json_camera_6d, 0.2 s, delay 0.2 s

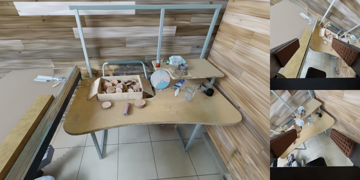R 508 13 400, 1 4 100, 84 53 -3, 75. L -529 3 390, 1 1 100, 88 -48 0, 75. Base. Head 0 37. Camera 733, 0 -79 -61
{"right": {"position": [0.508, 0.013, 0.400], "rotation": [0.535, -0.844, 0.027, 0.845, 0.535, -0.028], "gripper": 0.075}, "left": {"position": [-0.529, 0.003, 0.390], "rotation": [-0.478, -0.878, 0.012, 0.878, -0.478, -0.003], "gripper": 0.075}, "base": [0.000, 0.000, 0.000], "head": [0.000, 0.653]}

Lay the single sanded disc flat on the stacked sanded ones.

{"right": {"position": [0.507, 0.013, 0.400], "rotation": [0.535, -0.845, 0.027, 0.845, 0.534, -0.028], "gripper": 0.075}, "left": {"position": [-0.529, 0.003, 0.390], "rotation": [-0.479, -0.878, 0.012, 0.878, -0.479, -0.003], "gripper": 0.075}, "base": [0.021, -0.001, -0.028], "head": [0.000, 0.653]}
